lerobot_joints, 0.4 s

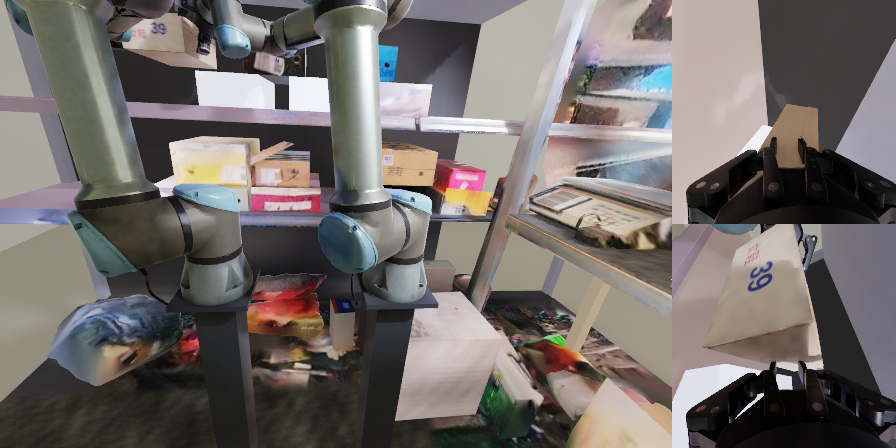R joints 130 -80 83 -164 -99 107, 508 350 185, 81 49 -33, 39 -3 92, 38. L joints 133 -79 80 -138 -158 122, 526 546 190, 84 -48 -26, 31 2 95, 37. Camera -565 -1 -2, 93 -10 -36, -8 -100 5
{"right_j1.pos": 130.2, "right_j2.pos": -80.4, "right_j3.pos": 83.2, "right_j4.pos": -163.5, "right_j5.pos": -98.6, "right_j6.pos": 107.3, "right_grip.pos": 43, "left_j1.pos": 133.4, "left_j2.pos": -78.7, "left_j3.pos": 80.3, "left_j4.pos": -137.9, "left_j5.pos": -157.6, "left_j6.pos": 122.3, "left_grip.pos": 43}

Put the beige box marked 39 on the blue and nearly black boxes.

{"right_j1.pos": 128.0, "right_j2.pos": -83.8, "right_j3.pos": 84.8, "right_j4.pos": -162.4, "right_j5.pos": -94.6, "right_j6.pos": 106.5, "right_grip.pos": 43, "left_j1.pos": 131.9, "left_j2.pos": -81.8, "left_j3.pos": 81.5, "left_j4.pos": -138.5, "left_j5.pos": -156.9, "left_j6.pos": 120.1, "left_grip.pos": 43}
